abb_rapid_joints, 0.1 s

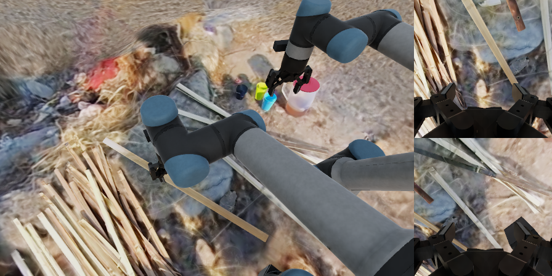R joints -204 -117 117 -90 -89 17, 331 -247 495, 1 2 -100, -66 -75 -2, 85. L joints -203 -97 115 -109 -92 2, 441 198 416, 0 -4 -100, -42 -91 4, 85. Camera 157 405 1042, 38 -47 -80, -78 -63 0
T_ROB_R: MoveAbsJ [-204.4,-116.7,116.9,-90.0,-88.9,16.8], vmax, fine, tool0;
T_ROB_R: g_MoveTo 84.9;
T_ROB_L: MoveAbsJ [-202.9,-96.8,115.3,-109.4,-92.2,1.8], vmax, fine, tool0;
T_ROB_L: g_MoveTo 84.9;

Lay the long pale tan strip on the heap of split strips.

T_ROB_L: MoveAbsJ [-202.7,-82.7,115.5,-124.7,-94.1,-10.5], vmax, fine, tool0;
